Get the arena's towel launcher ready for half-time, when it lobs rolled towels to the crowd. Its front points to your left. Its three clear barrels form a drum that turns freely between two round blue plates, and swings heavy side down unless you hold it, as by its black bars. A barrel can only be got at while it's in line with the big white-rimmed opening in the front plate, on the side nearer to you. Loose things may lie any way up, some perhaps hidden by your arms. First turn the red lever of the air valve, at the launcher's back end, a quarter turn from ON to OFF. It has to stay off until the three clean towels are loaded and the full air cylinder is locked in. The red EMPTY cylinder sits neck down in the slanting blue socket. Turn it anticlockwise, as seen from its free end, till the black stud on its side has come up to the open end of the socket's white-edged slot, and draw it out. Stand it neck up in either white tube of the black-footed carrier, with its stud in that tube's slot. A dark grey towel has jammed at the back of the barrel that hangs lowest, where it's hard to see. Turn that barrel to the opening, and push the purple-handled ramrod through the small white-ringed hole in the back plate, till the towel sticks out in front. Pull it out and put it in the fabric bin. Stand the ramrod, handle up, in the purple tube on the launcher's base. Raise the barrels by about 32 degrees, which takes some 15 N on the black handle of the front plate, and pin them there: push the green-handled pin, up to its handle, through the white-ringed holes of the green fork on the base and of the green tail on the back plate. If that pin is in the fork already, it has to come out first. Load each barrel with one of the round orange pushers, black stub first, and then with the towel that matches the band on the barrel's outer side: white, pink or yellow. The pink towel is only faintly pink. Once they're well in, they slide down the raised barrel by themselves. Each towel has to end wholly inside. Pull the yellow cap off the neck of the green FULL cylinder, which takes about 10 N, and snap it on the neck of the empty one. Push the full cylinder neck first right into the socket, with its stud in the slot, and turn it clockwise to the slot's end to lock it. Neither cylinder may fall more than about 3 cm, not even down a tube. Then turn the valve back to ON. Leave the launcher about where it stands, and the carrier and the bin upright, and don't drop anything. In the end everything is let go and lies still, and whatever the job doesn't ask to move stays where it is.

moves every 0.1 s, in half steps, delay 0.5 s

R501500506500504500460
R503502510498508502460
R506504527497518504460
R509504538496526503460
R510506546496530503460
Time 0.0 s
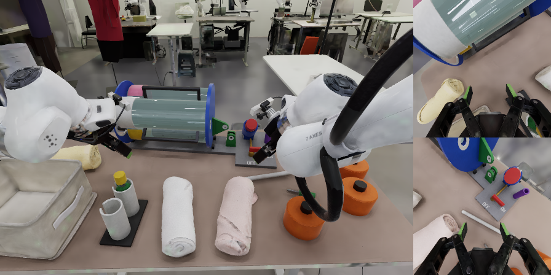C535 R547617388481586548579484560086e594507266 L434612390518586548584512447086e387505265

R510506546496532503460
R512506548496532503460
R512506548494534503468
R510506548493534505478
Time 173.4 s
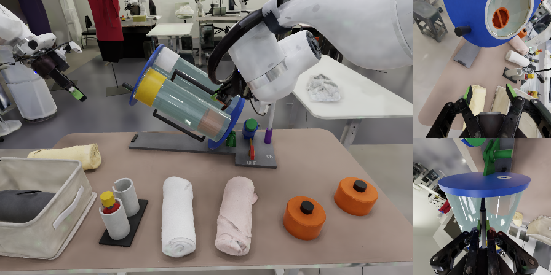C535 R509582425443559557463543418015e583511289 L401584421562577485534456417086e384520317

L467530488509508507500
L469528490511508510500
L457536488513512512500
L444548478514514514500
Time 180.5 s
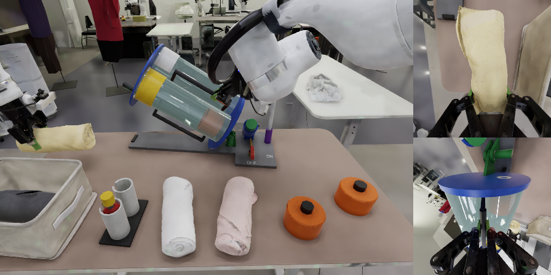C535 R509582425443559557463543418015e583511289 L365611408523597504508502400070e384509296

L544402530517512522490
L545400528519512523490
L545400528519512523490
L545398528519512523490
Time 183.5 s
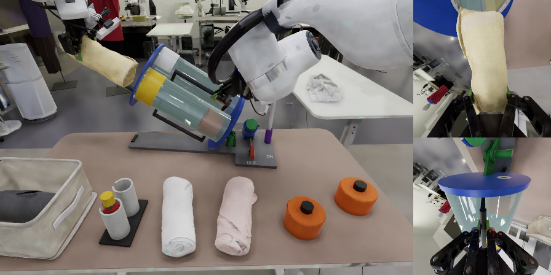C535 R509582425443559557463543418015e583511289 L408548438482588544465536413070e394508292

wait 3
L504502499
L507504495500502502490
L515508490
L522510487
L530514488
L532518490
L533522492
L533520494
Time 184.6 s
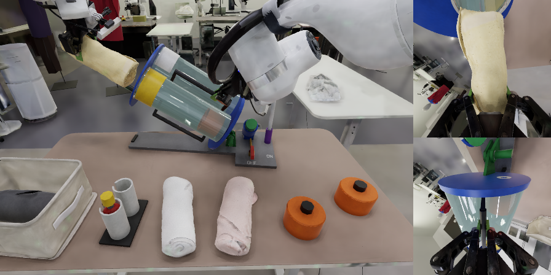C535 R509582425443559557463543418015e583511289 L409548437482588544465536414070e394508292

L537522495
L539526495
L547532496
L553534495
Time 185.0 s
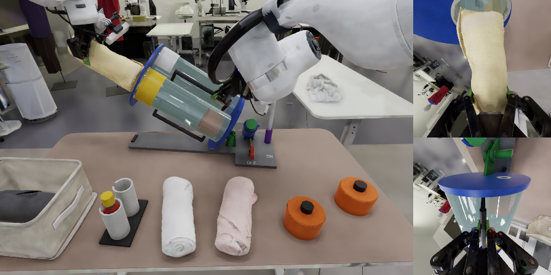C535 R509582425443559557463543418015e583511289 L416552434482588544464536414070e395508291

L553532495
L545528496
L533522496
L529518498
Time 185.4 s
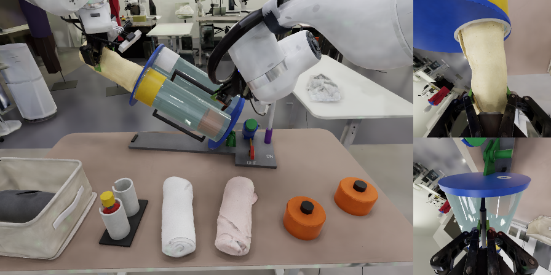C535 R509582425443559557463543418015e583511289 L424556433482588544464536414070e396508291

L525514497
L523512497
L516510498
L514510498
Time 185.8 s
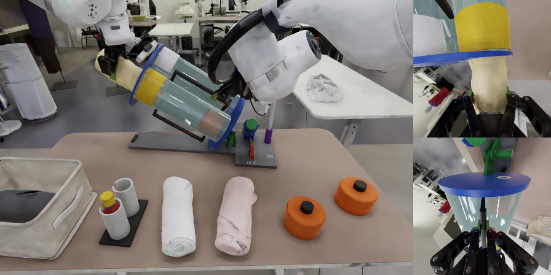C535 R509582425443559557463543418015e583511289 L434563432481588544464536414070e398509293

L514508500
L514508500
L514508500
L512508500
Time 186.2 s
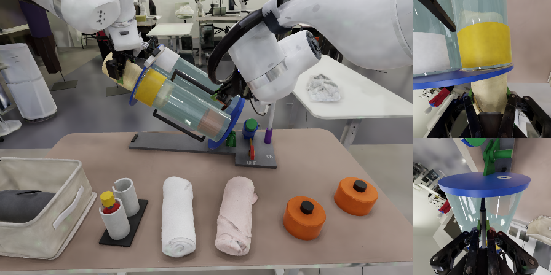C535 R509582425443559557463543418015e583511289 L438565431481588544464536414070e399509294

L508504499
hold
hold
hold
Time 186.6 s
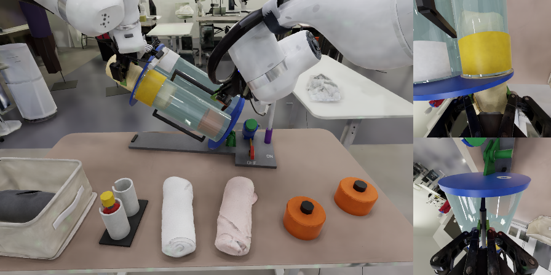C535 R509582425443559557463543418015e583511289 L440567431481588544464536414070e399509294

L500500500500502500516
L500500502500502500516
L500502500500500500516
L500502500500500500511
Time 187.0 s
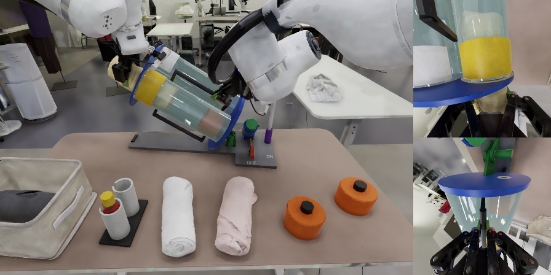C535 R509582425443559557463543418015e583511289 L442568430481588544464536414070e400509294

hold
hold
hold
hold
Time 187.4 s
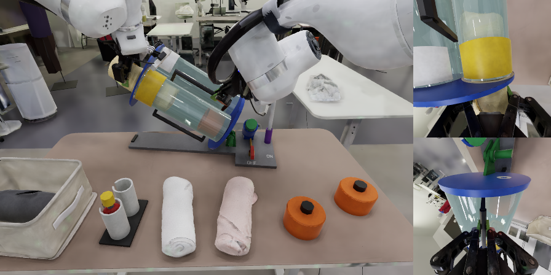C535 R509582425443559557463543418015e583511289 L442568431482588545464536414080e400509294

hold
hold
hold
hold
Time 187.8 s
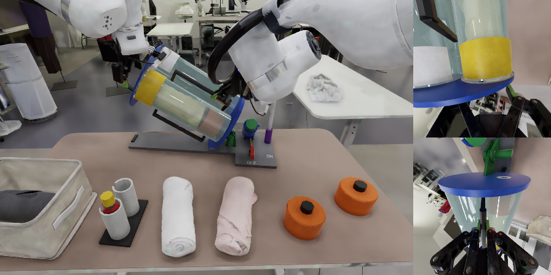C535 R509582425443559557463543418015e583511289 L442568431482588544464536414086e400509294

L498494498
L497486496
L489470490
L486458486
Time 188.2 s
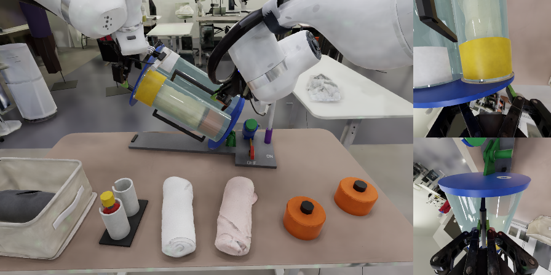C535 R509582425443559557463543418015e583511289 L442568431482588545464536414086e399509294

L483442479
L481434477
L481430475
L481430475
L488450482
L491470489
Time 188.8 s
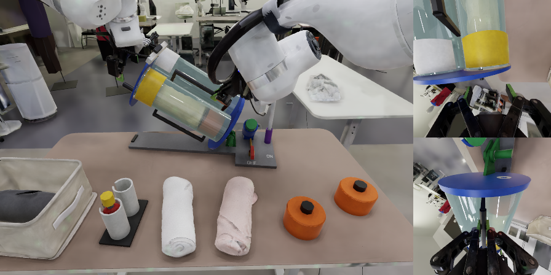C535 R509582425443559557463543418015e583511289 L440561429481587545464537414086e398508291

L498494498
hold
hold
hold
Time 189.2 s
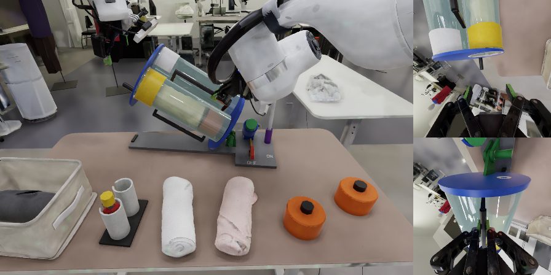C535 R509582425443559557463543418015e583511289 L436546424481587545464537414086e397507287

R500498500500502500521
R500498500500502500521
R500500500500500500520
R502520500498500500512
R503522504
